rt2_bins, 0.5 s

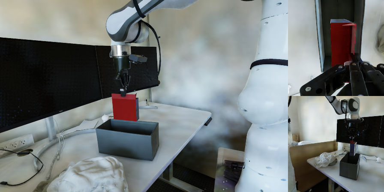R 547 -83 299, -1 4 -100, -16 99 4, 3. Camera 133 511 458, 44 -86 -24, -89 -45 -4

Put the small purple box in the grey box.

0 121 132 87 128 128 128 255
